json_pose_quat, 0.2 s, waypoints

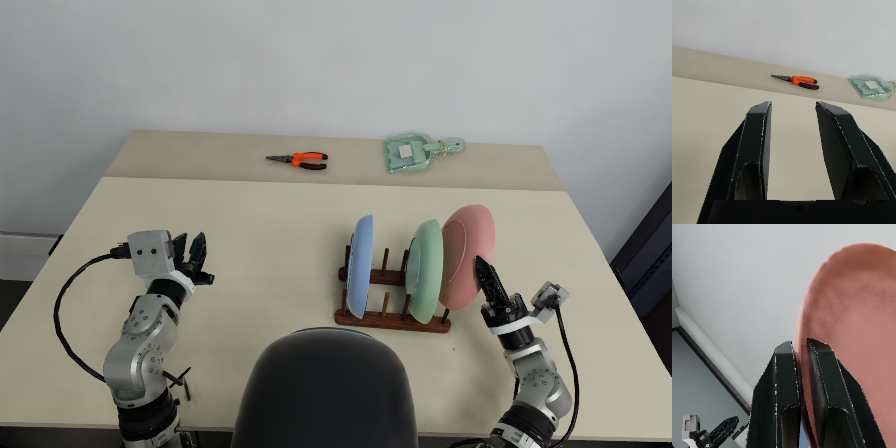R 381 -209 208, 72 44 53, 68 -30 -67, 7. L 381 235 218, 100 -3 -5, -1 -97 22, 25. Camera -66 2 731, 70 2 -72, 6 -100 3
{"right": {"position": [0.381, -0.209, 0.208], "rotation": [0.585, -0.476, 0.089, -0.651], "gripper": 0.007}, "left": {"position": [0.381, 0.235, 0.218], "rotation": [0.087, 0.722, 0.072, 0.682], "gripper": 0.025}}

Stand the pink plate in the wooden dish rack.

{"right": {"position": [0.380, -0.195, 0.178], "rotation": [0.561, -0.508, 0.064, -0.651], "gripper": 0.000}, "left": {"position": [0.381, 0.236, 0.218], "rotation": [0.087, 0.722, 0.071, 0.683], "gripper": 0.026}}
